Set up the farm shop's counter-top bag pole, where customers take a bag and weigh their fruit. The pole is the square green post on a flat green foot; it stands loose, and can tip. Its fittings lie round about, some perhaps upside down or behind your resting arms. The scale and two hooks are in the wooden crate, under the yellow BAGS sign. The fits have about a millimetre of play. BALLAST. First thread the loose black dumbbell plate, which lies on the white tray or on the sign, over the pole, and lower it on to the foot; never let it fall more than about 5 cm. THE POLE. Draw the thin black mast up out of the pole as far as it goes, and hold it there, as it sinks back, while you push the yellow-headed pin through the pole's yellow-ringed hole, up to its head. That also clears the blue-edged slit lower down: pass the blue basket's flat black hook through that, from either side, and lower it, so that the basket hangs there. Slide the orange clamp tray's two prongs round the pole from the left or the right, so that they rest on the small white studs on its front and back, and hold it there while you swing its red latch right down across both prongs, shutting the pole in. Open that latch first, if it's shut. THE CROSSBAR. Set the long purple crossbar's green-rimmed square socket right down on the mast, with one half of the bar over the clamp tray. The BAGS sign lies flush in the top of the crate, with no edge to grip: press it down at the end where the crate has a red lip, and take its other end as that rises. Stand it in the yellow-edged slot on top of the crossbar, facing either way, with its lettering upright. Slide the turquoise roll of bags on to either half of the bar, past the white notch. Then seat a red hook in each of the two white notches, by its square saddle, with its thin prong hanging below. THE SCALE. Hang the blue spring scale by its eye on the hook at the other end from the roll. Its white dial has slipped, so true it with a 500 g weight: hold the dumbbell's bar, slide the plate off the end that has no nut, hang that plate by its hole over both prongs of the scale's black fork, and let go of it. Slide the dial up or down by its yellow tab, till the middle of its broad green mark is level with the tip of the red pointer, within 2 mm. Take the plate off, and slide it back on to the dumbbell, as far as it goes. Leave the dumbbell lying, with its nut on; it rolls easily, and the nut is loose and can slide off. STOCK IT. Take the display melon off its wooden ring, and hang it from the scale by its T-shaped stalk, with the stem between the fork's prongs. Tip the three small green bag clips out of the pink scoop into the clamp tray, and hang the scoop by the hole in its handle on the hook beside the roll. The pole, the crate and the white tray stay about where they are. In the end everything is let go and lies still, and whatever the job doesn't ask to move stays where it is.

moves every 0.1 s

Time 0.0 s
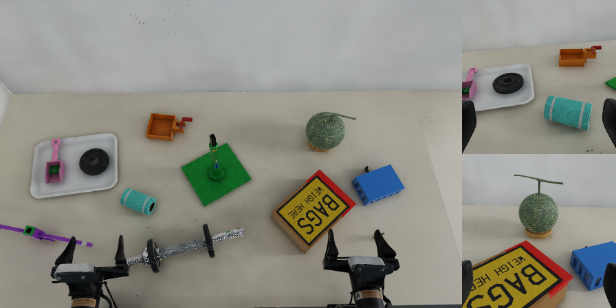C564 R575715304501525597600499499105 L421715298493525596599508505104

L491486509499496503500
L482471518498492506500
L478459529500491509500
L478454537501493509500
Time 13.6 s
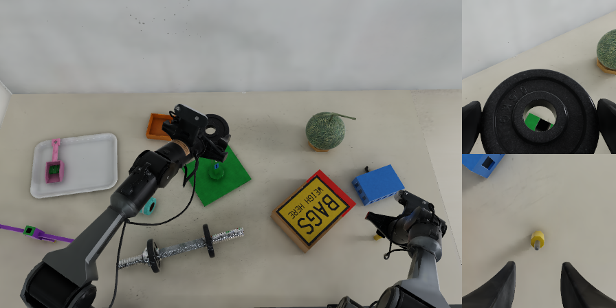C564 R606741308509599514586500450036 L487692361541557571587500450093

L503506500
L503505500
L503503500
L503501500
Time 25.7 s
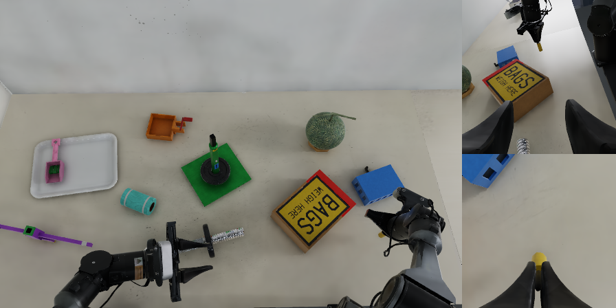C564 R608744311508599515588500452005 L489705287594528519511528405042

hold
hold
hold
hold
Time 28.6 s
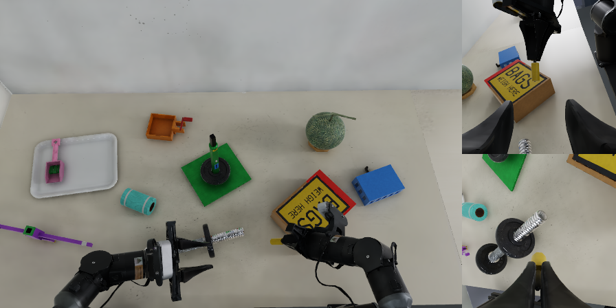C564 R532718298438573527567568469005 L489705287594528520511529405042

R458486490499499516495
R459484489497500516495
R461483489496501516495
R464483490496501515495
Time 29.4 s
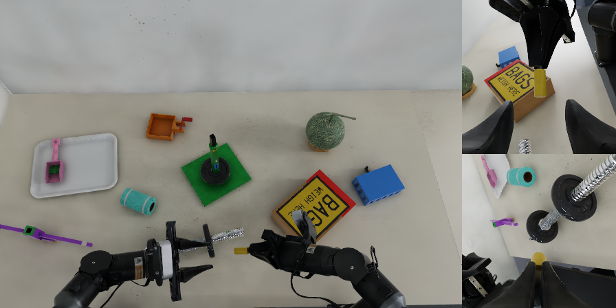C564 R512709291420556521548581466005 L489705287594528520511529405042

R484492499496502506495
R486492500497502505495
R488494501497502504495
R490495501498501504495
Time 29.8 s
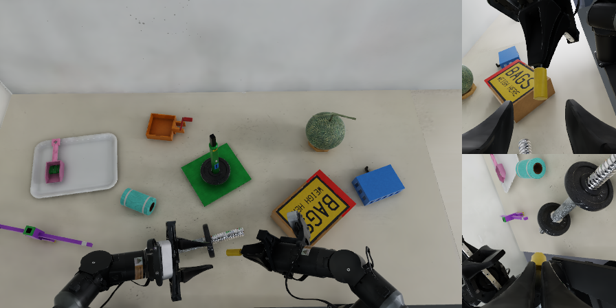C564 R508706290418553520544582463005 L489705287594528520511529405042

R490496501498501504495
R490495500498501503495
R491496501499501503495
R494498502
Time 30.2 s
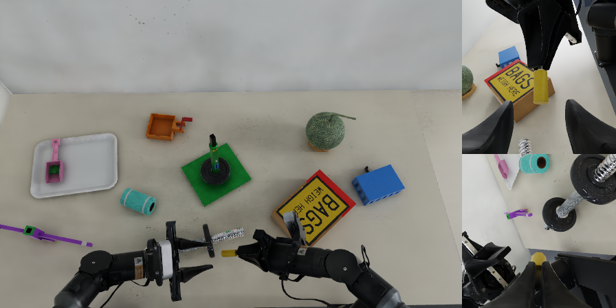C564 R506705289416551519541582461005 L489705287594528520511529405042

R496499502
R497500502
R498501502
R498501502
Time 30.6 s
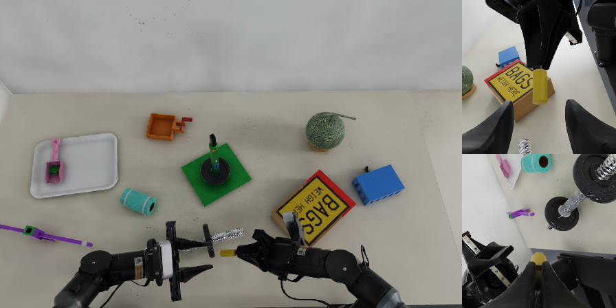C564 R505705289416550519540583461005 L489705287594528520511529405042

R498501502
R499501502
hold
hold
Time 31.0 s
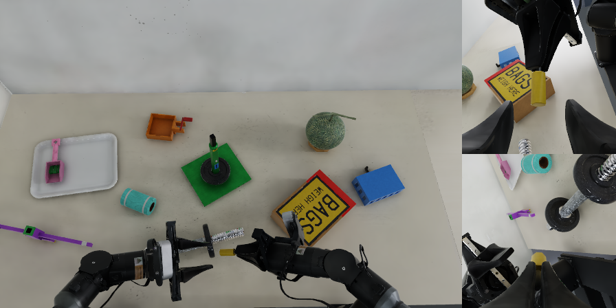C564 R505705289416550520540583460005 L489705287594528520511529405042

hold
hold
L509503502
L517506504
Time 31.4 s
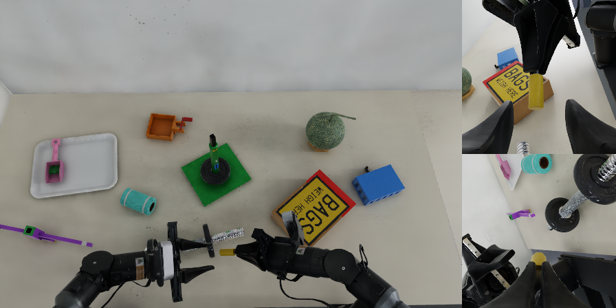C564 R505705289416550520540583461005 L491705287594527519510529405042

L523508507501500501500
L525508510
L520504509
L513501508
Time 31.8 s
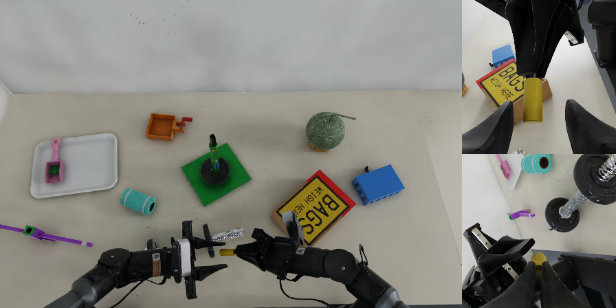C564 R505705289416550520540583461005 L497709289594529518510528404042

L509499506
L508499505
L506498504
L504497503
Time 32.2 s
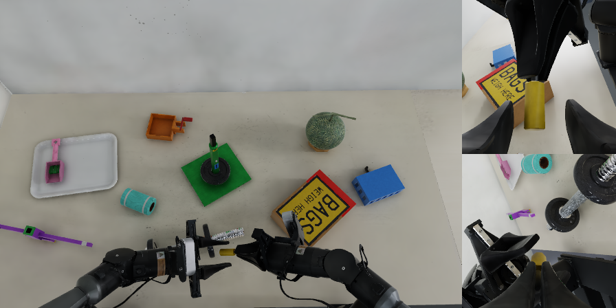C564 R505705289416550520540583461005 L499709289594529518510528405042

L502497503
L502497503
L502497503501500499460
L502497503501500499460
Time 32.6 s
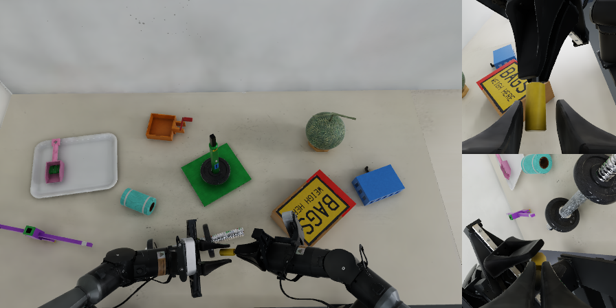C564 R505705289416550520540583461005 L500709290594529519510528405020

L501497502501500499473
L501498500500501499486
L501498500500501499486
L501498500500501499486
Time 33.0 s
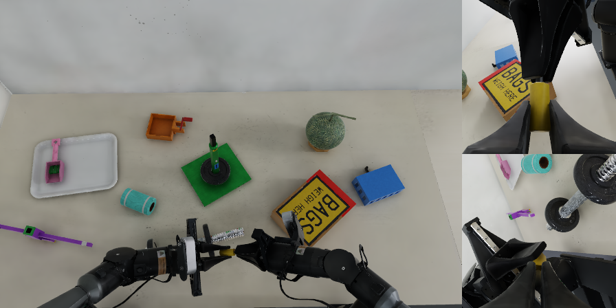C564 R505705289416550520540583461005 L500709290594529519511529405014

R499500500500500500531 L501498499
R499500500500500500531 L501498499
R500500500500500500522
hold
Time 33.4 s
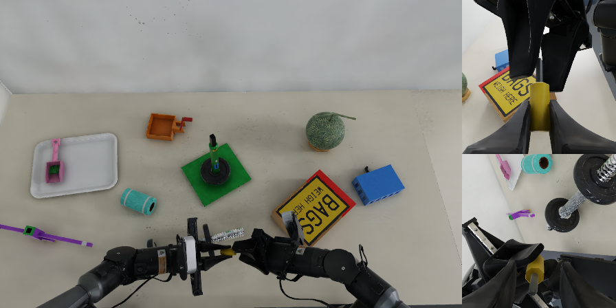C564 R505705289416550520540583461035 L500708290594528519510529405014

L499502499
L499502500
hold
R508495498
R514492497
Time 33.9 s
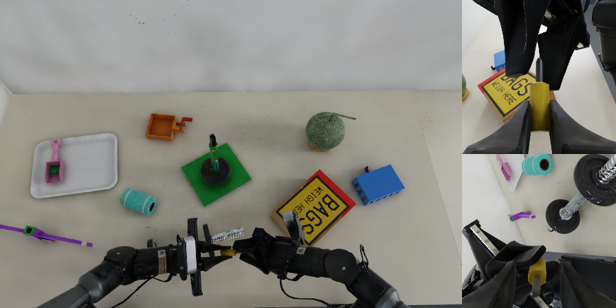C564 R506704290416550521539583460035 L500709290594528518510529405014

R517490496
R512493494
R510494493
R510494494
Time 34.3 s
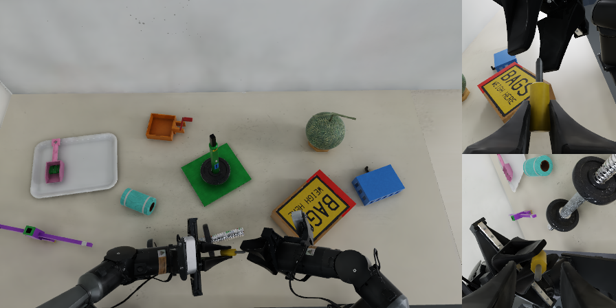C564 R510702289416550521539583460035 L500709290594528518510529405014

R510494494
R509495494
R509495495
R509495495
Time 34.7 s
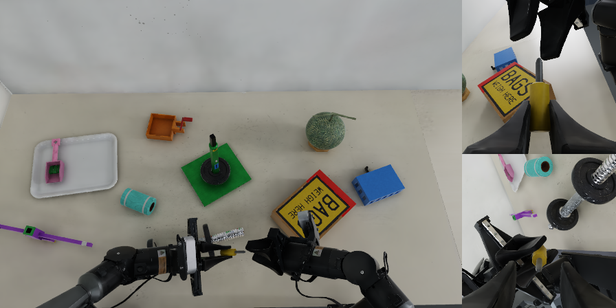C564 R513700289416550521539583460035 L500709290594528518510529405014

R509495495
R506497495
R503499496
R502499497
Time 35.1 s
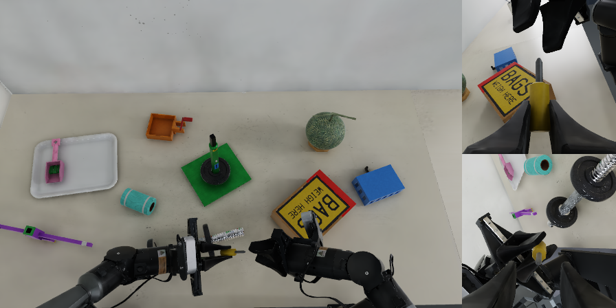C564 R514700288416550520539583460035 L500709290594528518510529405014

R502499497
R502499497
R502500498
R501500498
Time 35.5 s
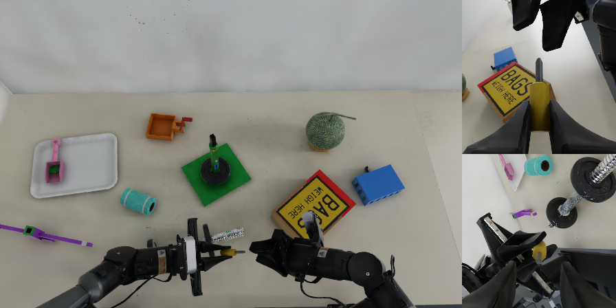C564 R514699288416550520539583461035 L500709290594528518510529405014

hold
hold
hold
hold
R502493505506498495500 L504498505495495497490
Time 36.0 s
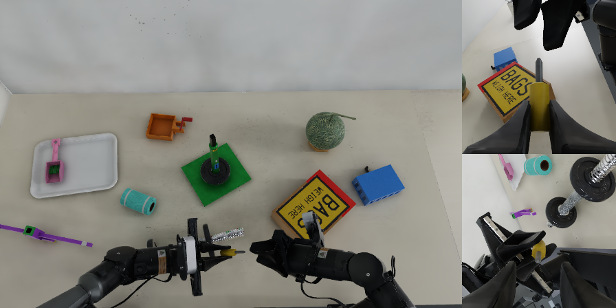C564 R515699288416550521540583461035 L500709290594528518510528405014

R505485511513497490500 L508497511489490493490
R507480517517497487500 L510496518485485490490
R508480521518497485500 L509497523485483490490
R508479525519498485500 L508498526485482491490
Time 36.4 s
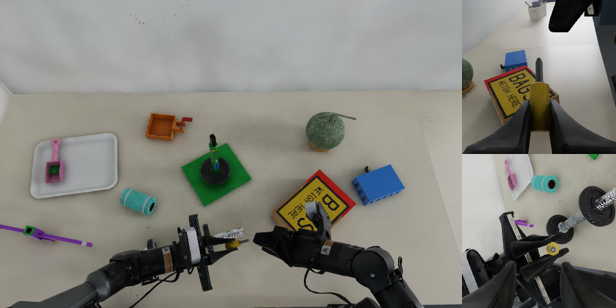C564 R517691293422555528552583480035 L503708295594521528526510404014

R507480529519498485500 L507500528485482492490
R505480534518499485500 L506501529485481492490
R503479537519499485500 L505501531486481492490
R501487527513499489500 L504498523491487495490
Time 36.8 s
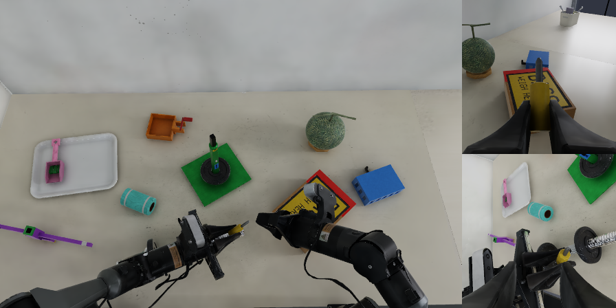C564 R518684303430560539565576498035 L504709303588519543545491411014

R498488530513499490500 L504497522492487494490
R494488536514499489500 L505497523491487494490
R494488531513499491500 L504498519492489495490
R492491535514499489500 L504497520492488494490
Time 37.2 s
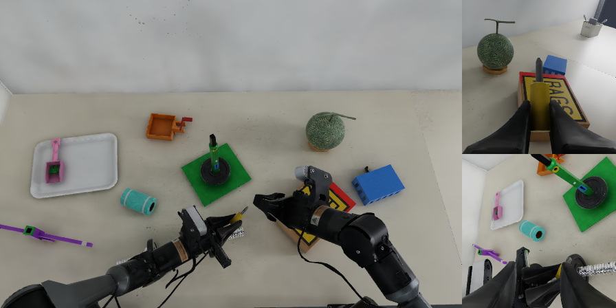C564 R517681312436563545573568509035 L505710310583519553556479420014

R489493538515498487500 L505498522491486493490
R489494533513498490500 L505498519492488494490
R487498535513498489500 L504497520492487493490
R484501538513496487500 L504497521492486492490
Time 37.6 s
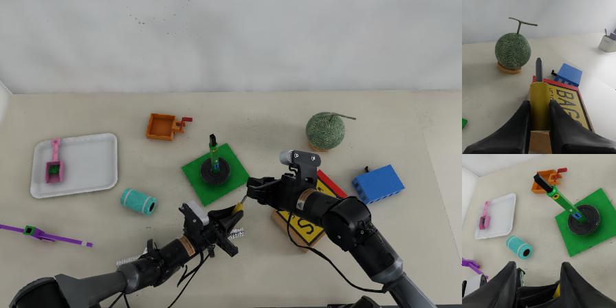C564 R514680322443564552581556519035 L505711316576519562565467431014

R485501533512496489500 L504497517493489493490
R484504534513495488500 L504496518493488492490
R481507535514494487500 L505495519493487491490
R483506529512495489500 L504494516494489492490
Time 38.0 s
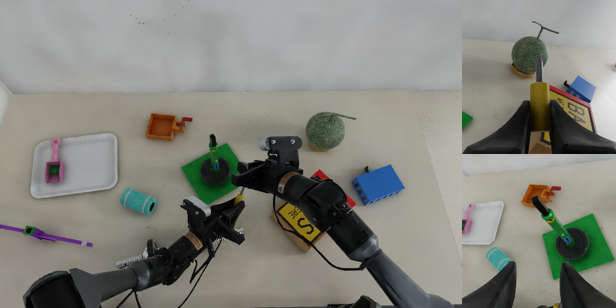C564 R509682333450565557586542529035 L506712322568520571571456445014

R481509530512494488500 L504494516493488491490
R478512532512493486500 L504494516493486489490
R480510527511494488500 L504494513494488491490
R480514527511493488500 L503495513494487490490
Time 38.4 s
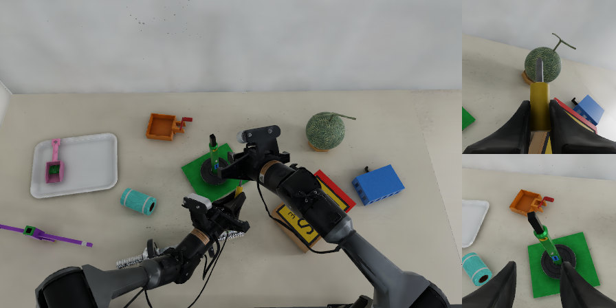C564 R503687341455566561589526537035 L506712327559520578573445459014

R478516528512492487500 L503495513493487489490
R480514524510492489500 L503495511494489491490
R480516522509492489500 L503495509494490491490
R481515520508493491500 L503495507495491492490
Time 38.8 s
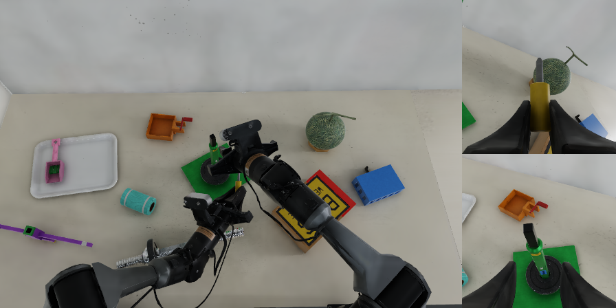C564 R498693349460566563589511545035 L506713330550521584572437473014

R481515519508493492500 L504495506496492492490
R483513517507494493500 L503495505496493493490
R485510513506495494500 L503495503497494494490
R489505508505496497500 L503497504495491492490
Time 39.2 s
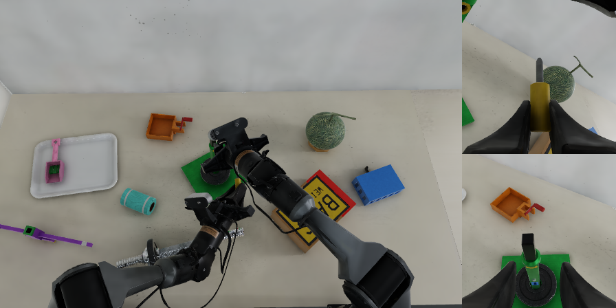C564 R495698353462566565587501549035 L506713332544522587570431482014

R492501504503497499500 L504498505492487489490
R493498502502498500500 L504499505490484486490
R494499502502498500500 L503501504489482486490
R495500501 L502502501489482486490
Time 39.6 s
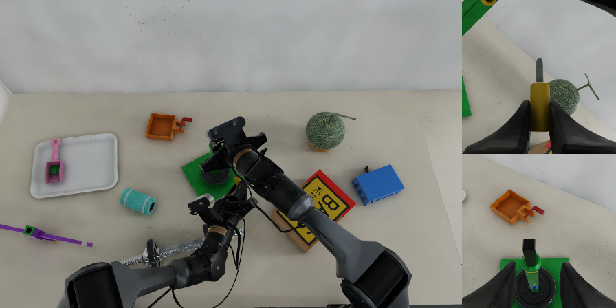C564 R494698354462565565587500550035 L507714334531526591561421502014

R495501501 L502503499488483486490
R495501501 L500504500488484486490
R497500500 L499504501488484486490
R498499500 L500502500492489490490
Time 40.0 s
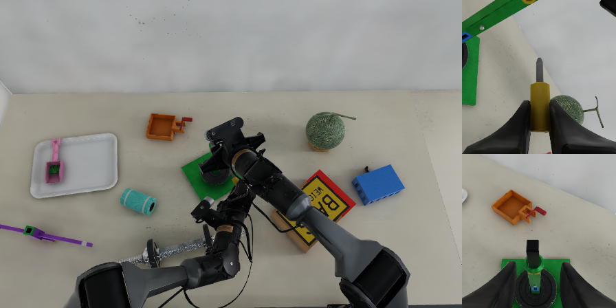C564 R493698354461565565586500551035 L506716335517534593546414523014

L502499499495495495490
L503498498498499498490
L504496498
L505496498
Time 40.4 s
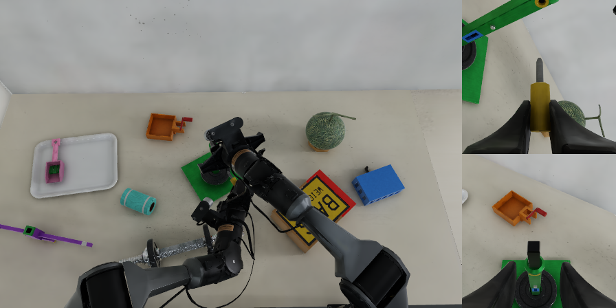C564 R493698354461565565586500551035 L505717335515536592542413527014

L505496498
L505496498
L503497499
L502498499
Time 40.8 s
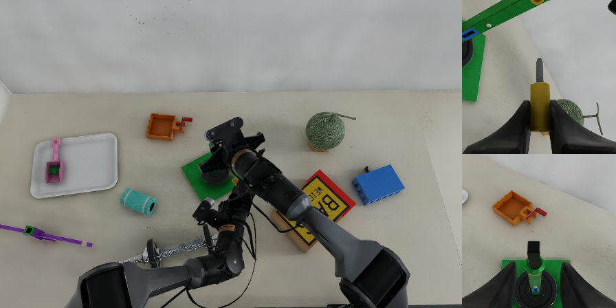C564 R493698354461565565586500551035 L506716334515536592543413526014

hold
hold
R497505506
R494511512
R491514517
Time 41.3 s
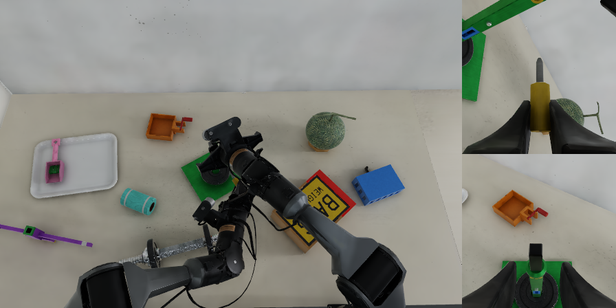C564 R491700356461565565585500552035 L506716334516536592543414526014

R489515518
R493510515
R496505511
R498502509
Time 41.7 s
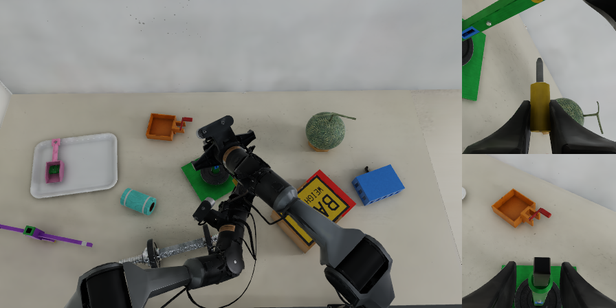C564 R488705359461565565585499553035 L507716334516536592543414526014

R499501508501501501500
R500500506
R502500505
R503499504501501501464
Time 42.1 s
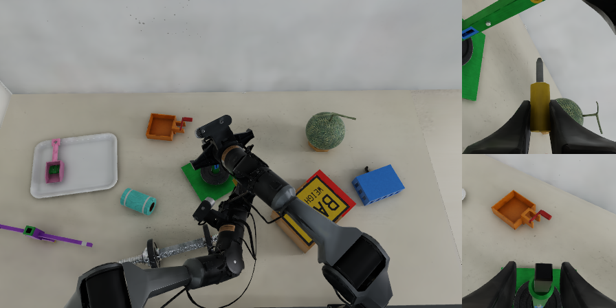C564 R487705360460565565585498553028 L507716334516536592543413526014

R503499504500501501464
R503500504500502501480
R501500502500501501488
R501500502500501501488
R501500502500500500488
R501489501
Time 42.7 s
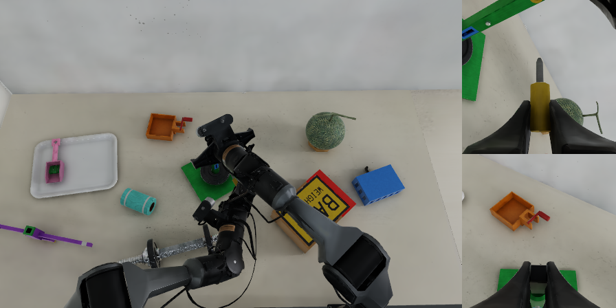C564 R488705360461565565585499552012 L507716334516536592543413526014

R501479500
R500470500
R501466499
R501463498 L496500507
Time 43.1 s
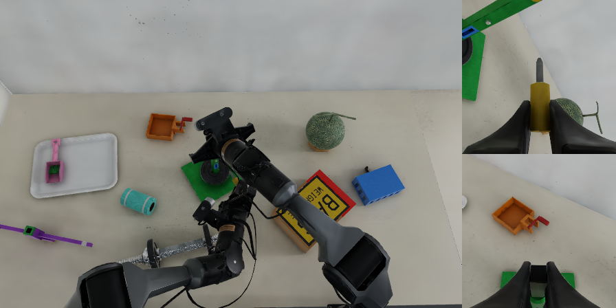C564 R487698361461565565585499552012 L507716334516536592543413526014

R501461498 L492500513
R500460498 L489500518
R500459497 L487500520501499500490
R500461497 L487501519
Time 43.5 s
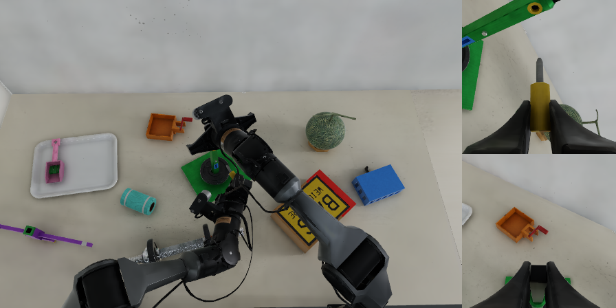C564 R487686361461565565586499552012 L504716339516536592541413527014

R500466498 L488502516
R500473498 L490502513
R500482498 L491502513
R499488499 L491502513
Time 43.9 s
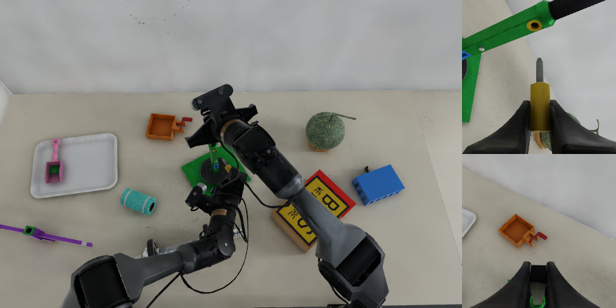C564 R487678361461565565586499552012 L501716343515536592541413527014

R499492499 L490502512
R499494499 L493502508
R499493499 L494502506
R499491499 L494503506
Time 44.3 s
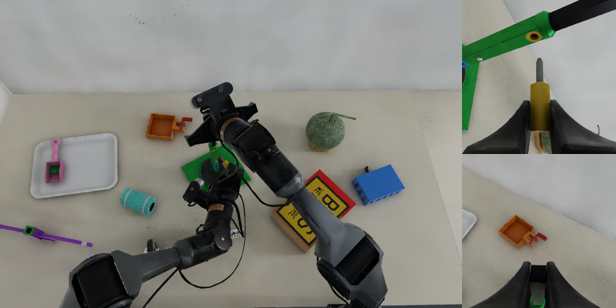C564 R487677361461565565586499552012 L500715346516536592541413527014

R499492499 L493503507
R499494499 L493502507
R499496499 L493502507
R499497499 L493502507
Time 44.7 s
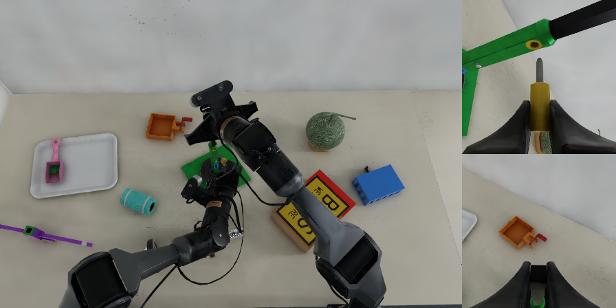C564 R487675361461565565586499552012 L498715348516536592541413527014

R499498499 L494502505
R499498499 L496502503
R499498499 L497502501
R499498499 L497502501
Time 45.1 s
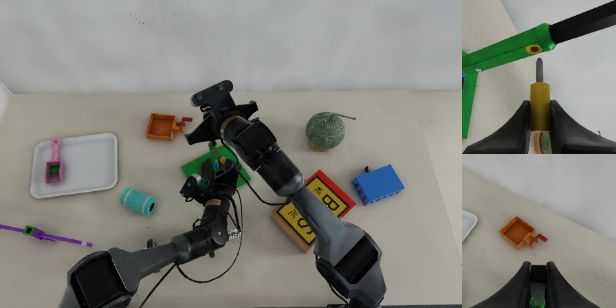C564 R487675361461565565585499552012 L498715349516536592541413527014

L497502501
L497502501
L497502501
L498502501
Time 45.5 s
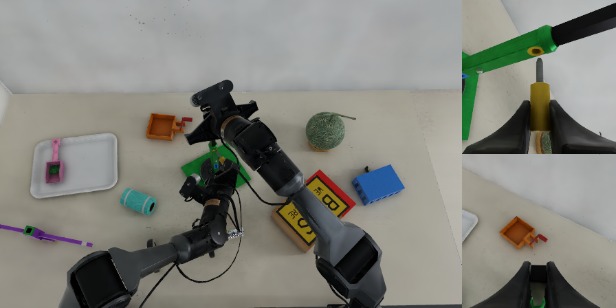C564 R487675361461565565585499552012 L497716349516536592542413527014

hold
hold
hold
L498502502
L496502503
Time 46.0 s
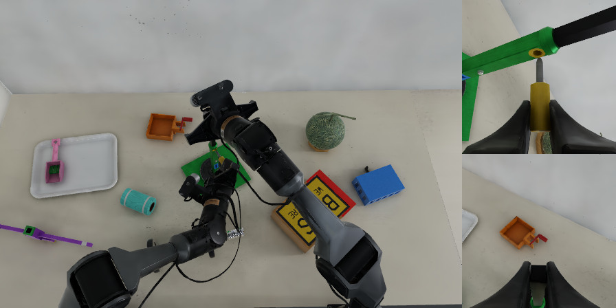C564 R487675361461565565585499552012 L497716349516536592542413527014

L496502504
L497501504
L498501504
L499501504
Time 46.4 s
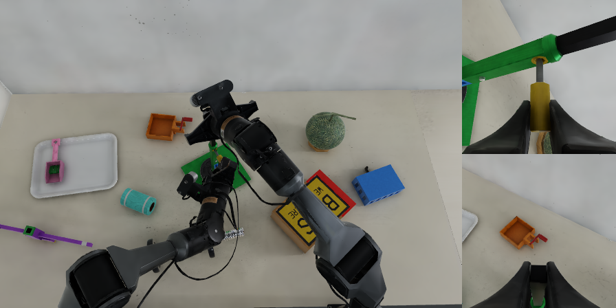C564 R487675361461565565585499552012 L496716350515536592542413527014

L498500506
L497501507
L497500507
L496500508501500500490
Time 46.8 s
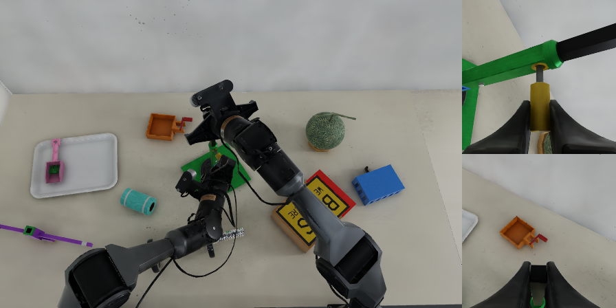C564 R487675361461565565585499552012 L495716352516536592542413527014

L496499509
L496500508
L496500508
L496500509
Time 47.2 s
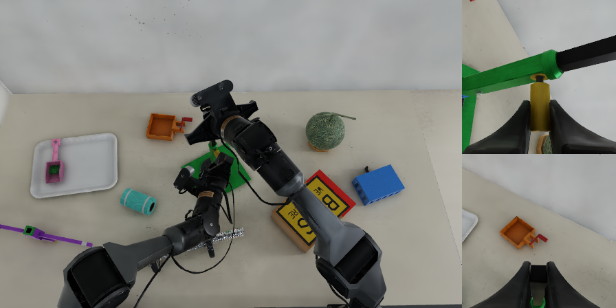C564 R487675361461565565585499552012 L494716354517536592542413526014

L496500508
L497500506
L498500505
L499499504
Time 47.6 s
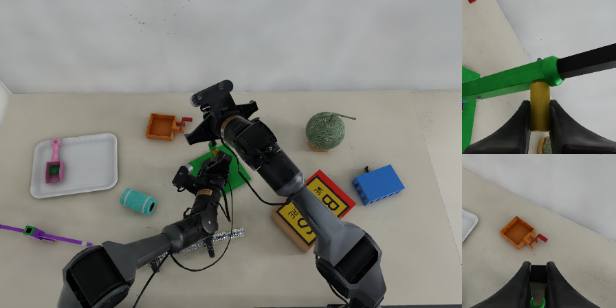C564 R487675361461565565585499552012 L493716355517536592542413526014

L499499503
L499500503
L499500503
L499499503
L499500503
L500500502
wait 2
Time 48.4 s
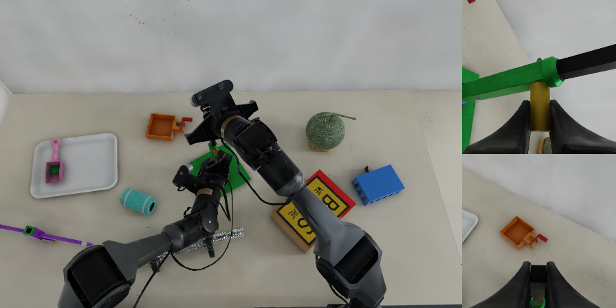C564 R487675361460565565585499552012 L493716355517536592542413526014

L500500500
hold
hold
hold
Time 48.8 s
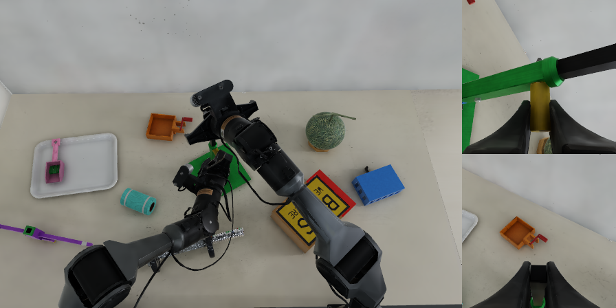C564 R487675361460565565585499552012 L493716355517535592542413526014

hold
R500500500500500500528 L500500500500500500526
R500500500500500500528 L500500500500501500526
R500501500500500501521 L500500500500501500519
R501502499 L501501498
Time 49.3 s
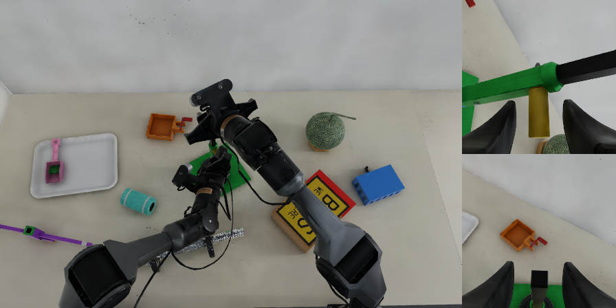C564 R487674361460563566585499553039 L492716356516535592542413526038

R501503499 L502501498
R501504498 L502501498
R501503498 L502501498
R506495489 L499497484
